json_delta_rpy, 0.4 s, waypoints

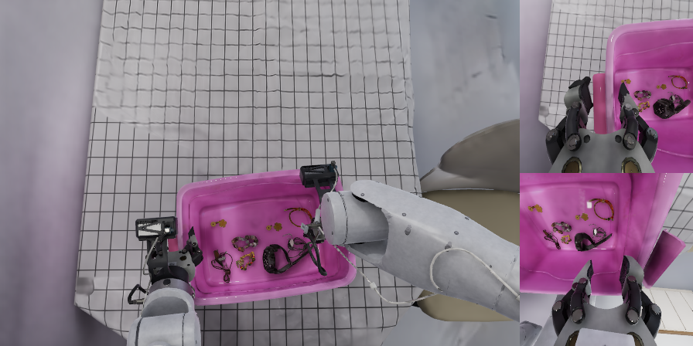R 400 -123 173, 0 3 -100, 16 -99 -3, 50. L 380 172 165, 71 11 -69, 15 -99 0, 46. Camera 317 36 996, 24 -3 -97, 5 -100 4

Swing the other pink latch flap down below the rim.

{"right": {"position": {"x": 0.0, "y": 0.1, "z": 0.1}, "grip": 0.42}, "left": {"position": {"x": -0.6, "y": -2.2, "z": -1.0}, "rotation": {"roll": -0.1, "pitch": 0.1, "yaw": -0.5}}}
